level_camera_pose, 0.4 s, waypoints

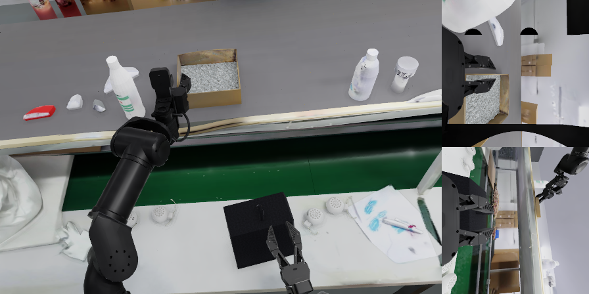R 89 1092 419, -24 -13 96, 97 1 24, 47. L -203 771 780, -6 37 93, 100 0 6, 28. Camera 1335, -7 83 56, 100 9 0
R522773355476487596597501524047 L449693445494537593600500506028

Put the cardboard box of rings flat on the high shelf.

R522773355476487596597501524048 L450683423495529595600500506029
